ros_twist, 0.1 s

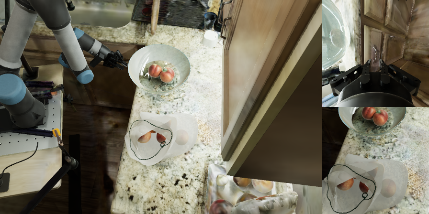R 459 228 -25, 70 -22 -68, -66 14 -73, 26. Camera 490 -757 1121, 9 52 -85, 98 -18 0

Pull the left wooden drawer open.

twist: {linear: {x: 0.121, y: -0.003, z: -0.145}, angular: {x: 0.09, y: -0.12, z: -0.05}}
gripper: {position: 0.026}
